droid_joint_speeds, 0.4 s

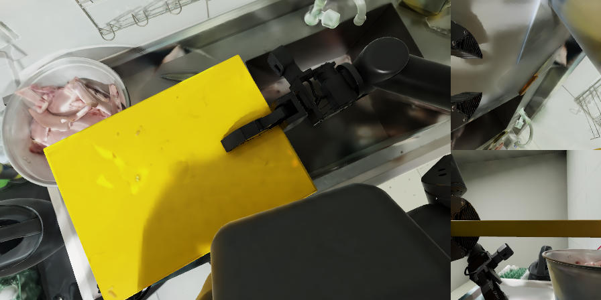R joints -20 -66 39 -122 -144 51 8, 239 -7 282, -10 99 1, -2 1 -100, 8. L joints 62 21 19 -133 52 24 -37, 213 174 68, 65 -70 -30, -34 -62 70, 46. Camera 159 34 780, 14 -6 -99, -39 -92 0

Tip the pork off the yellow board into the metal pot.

[-0.01, -0.10, 0.01, 0.00, 0.05, 0.04, 0.11, 1.00, 0.00, 0.00, 0.00, 0.00, 0.00, 0.00, 0.00, 0.58]
